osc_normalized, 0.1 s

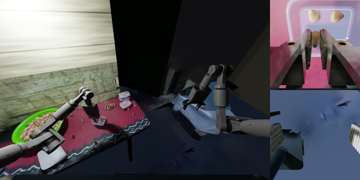R 513 -415 198, 3 -1 -100, 0 -100 1, 81. L 518 330 44, 0 0 -100, -13 -99 0, 10. Base. Camera 54 1 728, 79 0 -61, 0 -100 0

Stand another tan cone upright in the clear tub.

[0.000, 0.000, 0.000, 0.000, 0.000, 0.000, -1.00, -0.007, 0.008, -0.030, 0.003, 0.007, 0.003, 0.82, 0.000, 0.000, 0.000]
